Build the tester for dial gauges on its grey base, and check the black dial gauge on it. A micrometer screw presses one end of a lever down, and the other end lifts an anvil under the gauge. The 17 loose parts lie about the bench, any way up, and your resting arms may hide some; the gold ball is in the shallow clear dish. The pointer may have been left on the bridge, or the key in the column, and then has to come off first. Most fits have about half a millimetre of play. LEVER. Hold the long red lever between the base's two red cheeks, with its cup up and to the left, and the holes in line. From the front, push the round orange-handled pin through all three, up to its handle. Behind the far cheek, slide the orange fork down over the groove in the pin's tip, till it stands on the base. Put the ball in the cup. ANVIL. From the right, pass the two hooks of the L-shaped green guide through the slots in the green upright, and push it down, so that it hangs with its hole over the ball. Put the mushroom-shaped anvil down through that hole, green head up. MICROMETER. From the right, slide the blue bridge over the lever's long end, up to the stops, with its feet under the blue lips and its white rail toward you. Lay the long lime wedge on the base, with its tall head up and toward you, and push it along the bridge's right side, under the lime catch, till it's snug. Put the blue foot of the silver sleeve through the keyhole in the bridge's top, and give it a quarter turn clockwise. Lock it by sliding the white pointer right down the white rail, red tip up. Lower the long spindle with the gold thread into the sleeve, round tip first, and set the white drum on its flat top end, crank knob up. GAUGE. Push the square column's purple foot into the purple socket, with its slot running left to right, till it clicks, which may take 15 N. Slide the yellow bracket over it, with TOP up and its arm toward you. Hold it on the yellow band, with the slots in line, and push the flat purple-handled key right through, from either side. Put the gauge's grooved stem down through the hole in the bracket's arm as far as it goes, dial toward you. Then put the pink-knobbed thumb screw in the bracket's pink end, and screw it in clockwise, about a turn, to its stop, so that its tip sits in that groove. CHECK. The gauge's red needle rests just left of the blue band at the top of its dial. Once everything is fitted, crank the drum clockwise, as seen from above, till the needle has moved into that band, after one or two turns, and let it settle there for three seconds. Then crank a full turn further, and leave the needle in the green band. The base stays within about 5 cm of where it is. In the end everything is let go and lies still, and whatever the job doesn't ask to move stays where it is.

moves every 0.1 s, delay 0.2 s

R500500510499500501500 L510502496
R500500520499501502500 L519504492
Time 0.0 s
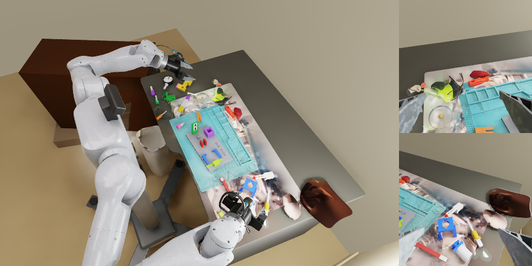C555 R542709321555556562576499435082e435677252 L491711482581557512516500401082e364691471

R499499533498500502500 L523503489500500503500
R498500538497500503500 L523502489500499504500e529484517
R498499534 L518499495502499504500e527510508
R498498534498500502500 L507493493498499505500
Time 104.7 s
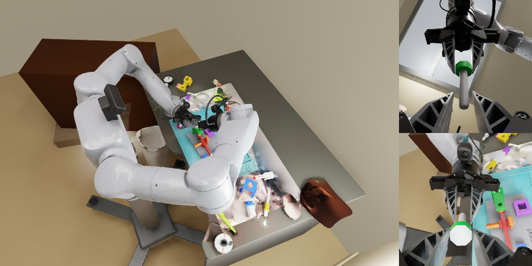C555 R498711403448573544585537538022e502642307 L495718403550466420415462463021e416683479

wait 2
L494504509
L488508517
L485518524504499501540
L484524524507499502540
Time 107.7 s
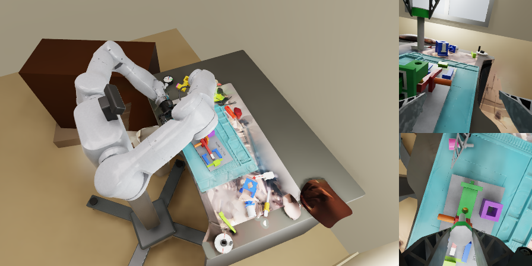C555 R497738429497600502574501567022e493639359 L472757433551519416418482446081e394681482

R500507502
R500506501499499499490
R500504501
R500502500
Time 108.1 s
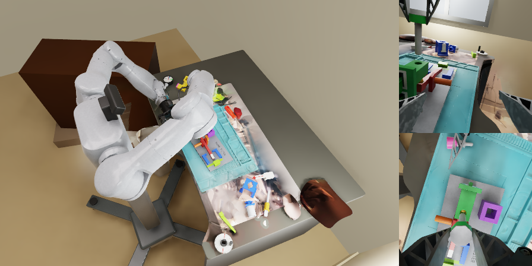C555 R497740430499600501573500568022e492640360 L472757433552519416418482446081e394681482

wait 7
R500502500
R501504500
R501505500
R500505500
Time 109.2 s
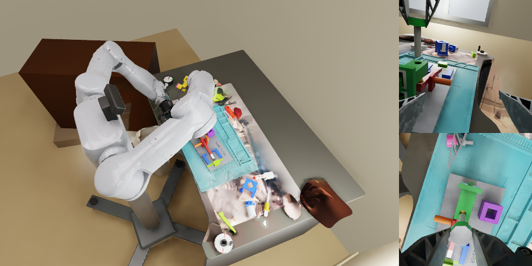C555 R497742430499600500573501568022e492641361 L472757433551519416418482446081e394681482

R500505500
R500505500
R500506500
R500504501
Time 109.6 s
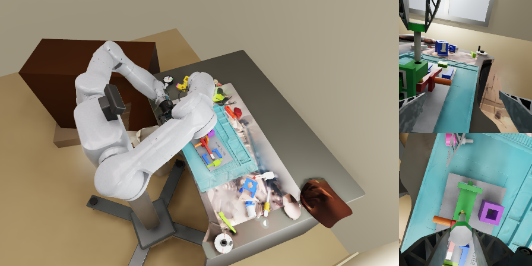C555 R497743430499600500573501568022e492642361 L472757433551519416418482446081e394681482

R500504501
R500505500
R500506500
R500504500
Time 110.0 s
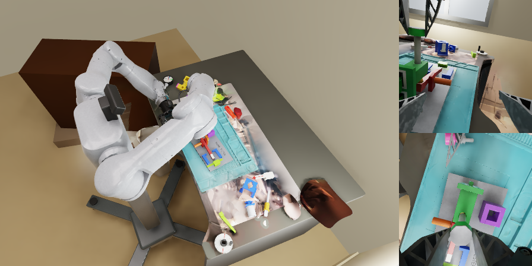C555 R497745430499600500573501568022e493643362 L472757433551519416418482446081e394681482

R500505500
R501505500
R500506500
R500504500
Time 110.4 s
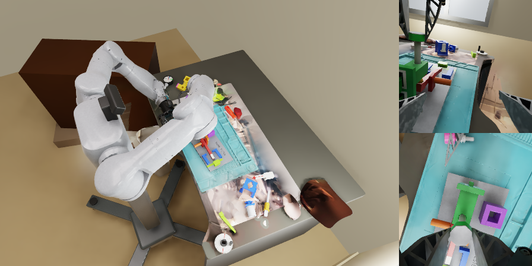C555 R497747430499600500573501568022e493644362 L472757433551519416418482446081e394681482

R500504500
R501505500
R501506500
R500505500
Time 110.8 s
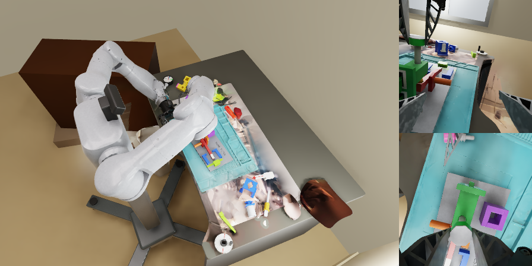C555 R497749430499600500573501568022e493645363 L472757433551519416418482446081e394681482

R500504500
R500505500
R501506500
R501504500
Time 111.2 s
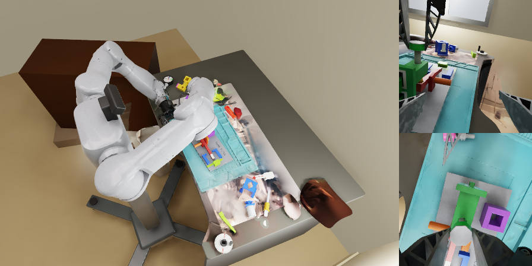C555 R497750430499600500573501568022e493647363 L472757433551519416418482446081e394681482

R501504500
R501505500
R500506500
R500504500
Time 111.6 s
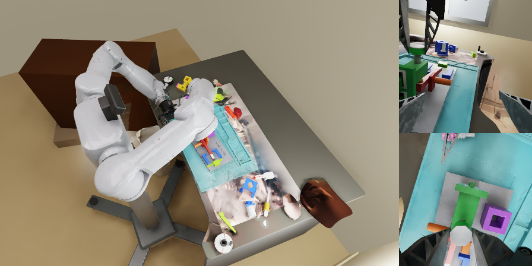C555 R497752430499600500573501568022e493648363 L472757433551519416418482446081e394681482

R501502500
hold
hold
hold
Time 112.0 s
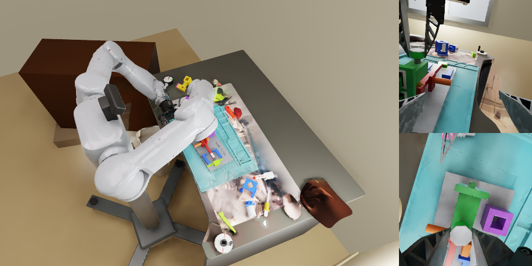C555 R497753430499600500573501568022e494649364 L472757433551519416418482446081e394681482

R501501500500501499514
R500500500500501499513
R499500500500500500510
hold
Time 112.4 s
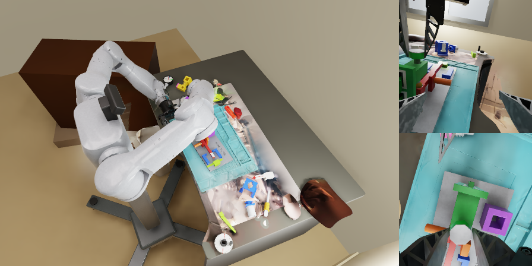C555 R497753430499600500574500568028e494649364 L472757433551519416418482446081e394681482

hold
hold
R500489500
R501478499
R510477489501504499540
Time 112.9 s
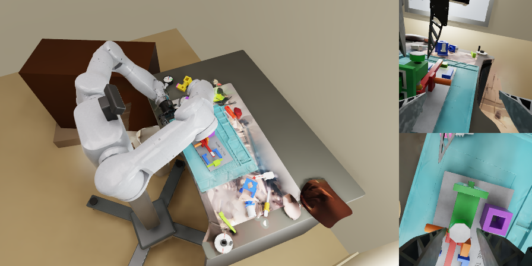C555 R497753430499600500573501568033e494648363 L472757433551519416418482446081e394681482

R519482478501509499540
R518488478500508500527
R520494477500510500508
R521501473500513500500
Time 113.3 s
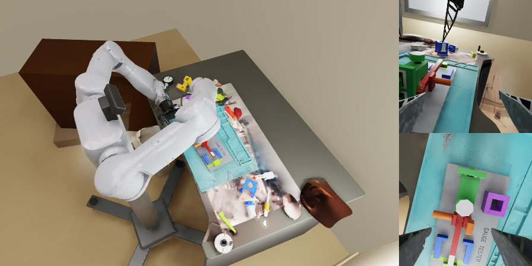C555 R501746425500600500578500563069e495643357 L472757433551519416418482446081e394681482

R522503472500513500500
R521503472500513500500
R521503470500515500500
R520502473500513500500e504493480
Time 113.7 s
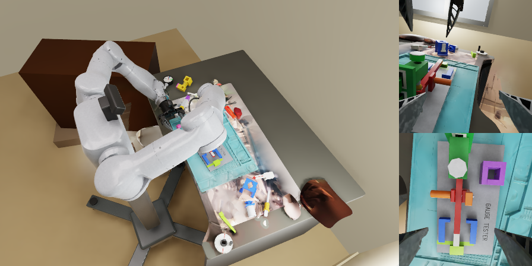C555 R508746415500600500587500549073e499642348 L472757433551519416418482446081e394681482

R520503473501513500500e502491482
R523502471500514499500
R521502472500513500500
R521502473500513500500
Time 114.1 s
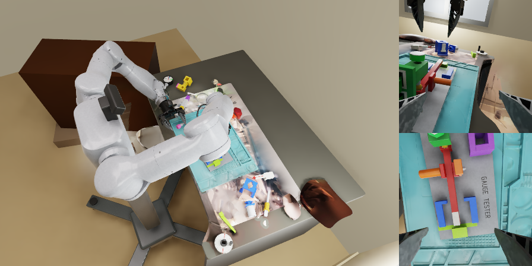C555 R516748404500600501595500532073e501640340 L472757433551519416418482446081e394681482

R522503471500514500500e501494482
R520502473500513500500e499492487
R521501472500513499500
R522502472500514499500
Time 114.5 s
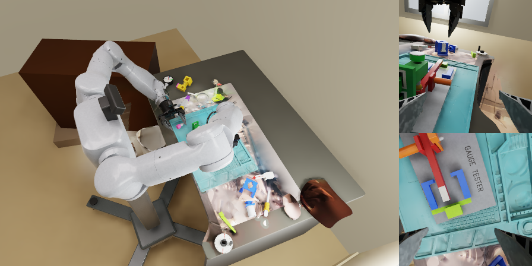C555 R523749393499600501599501513073e503640332 L472757433551519416418482446081e394681482

R520503472500513500500
R520503473500513500500e498495489
R522503471500514500500e497494491
R523501473500512498500
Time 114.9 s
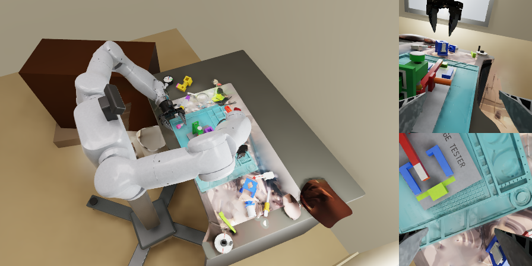C555 R530750382499600501600501495073e503639325 L472757433551519416418482446081e394681482

R522502474500513499500
R522503471500515500500
R521503472500513499500e499498493
R519504473500512500500e498497496
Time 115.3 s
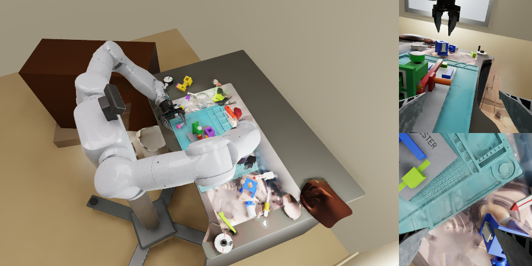C555 R539751372500600501597500477073e503639321 L472757433551519416418482446081e394681482

R520501476499511499500
R518501479500510499500
R513502482500508500500
R508502488500505500500e499497503
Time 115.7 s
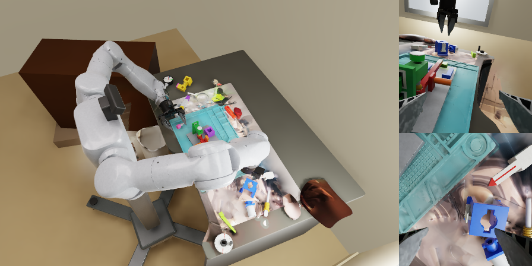C555 R546752362501600500592500461073e503639319 L472757433551519416418482446081e394681482

R506504491500503500500e499497507
R507504492
R507504493500502499500
R504505494
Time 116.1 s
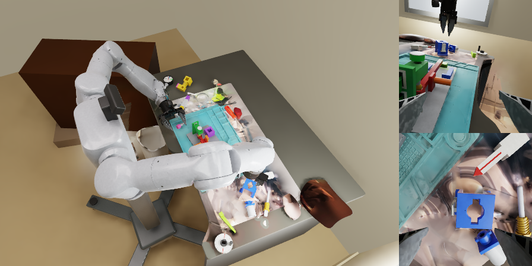C555 R549754357501600501589500455073e503639318 L472757433551519416418482446081e394681482

R503504495500502500500
R503504495e500499507
R503504495e500499508
R504503495499501500500
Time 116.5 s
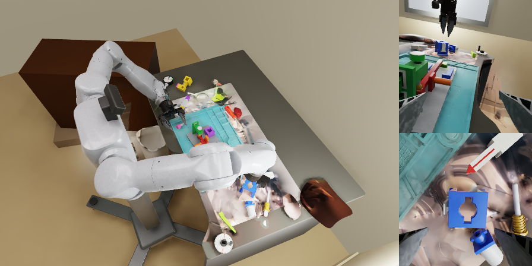C555 R551755355501600501588500453073e503640318 L472757433551519416418482446081e394681482

R504502497
R502502497
R500501498
hold
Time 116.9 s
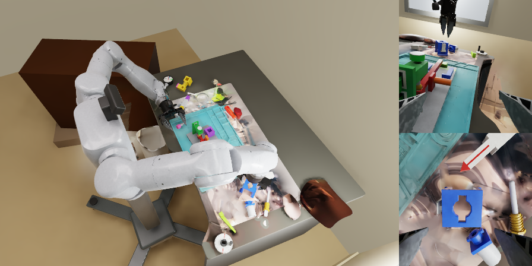C555 R552756354501600501588499452073e503640320 L472757433551519416418482446081e394681482

hold
R500509499
R500518499
R499525500
R499526501
R499520501
